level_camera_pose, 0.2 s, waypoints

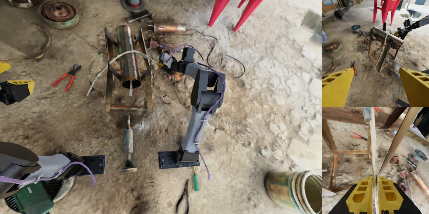R 117 663 527, -77 50 41, 25 -36 90, 8. L -363 424 237, 50 46 74, 84 -4 -54, 92. Camera 1025, 17 92 35, 98 -18 0
R529666382423550541525464590008 L409606309550546574584496446092

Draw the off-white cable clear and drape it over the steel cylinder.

R529666382424550541525464590000 L409606309549546574584496446093
